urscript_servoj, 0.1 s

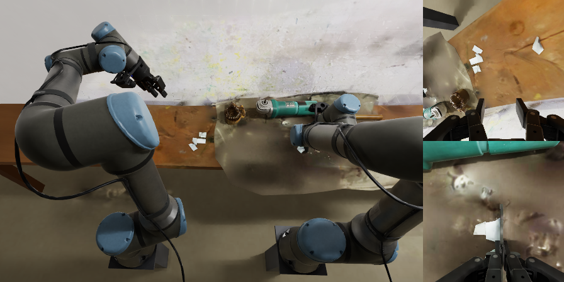R joints -89 -102 -132 -28 98 0, 458 -391 20, 17 12 -98, 2 -99 -12, 6. L joints -70 -100 -97 -84 66 -135, 550 247 204, -6 -42 -90, 38 83 -41, 51. Camera -134 1 953, 52 3 -85, 3 -100 -1
servoj([-1.5590, -1.7741, -2.3048, -0.4905, 1.7103, 0.0068]) # right
rq_move(239) # right
servoj([-1.2198, -1.7534, -1.6949, -1.4713, 1.1555, -2.3517]) # left
rq_move(108) # left

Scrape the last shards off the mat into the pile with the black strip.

servoj([-1.5185, -1.7626, -2.3187, -0.4793, 1.7034, 0.0471]) # right
